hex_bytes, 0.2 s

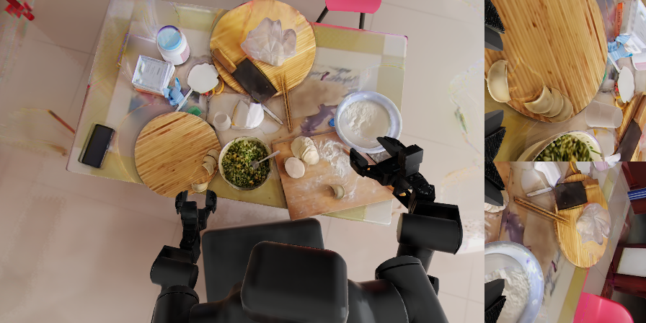R 377 890 200, -31 58 75, 92 0 38, 82. L -168 1074 57, -4 66 75, 100 2 4, 69. Camera 1149, 0 99 15, 100 0 0

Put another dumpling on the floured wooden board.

8008008008008008000007D880280583E7EC7BE283
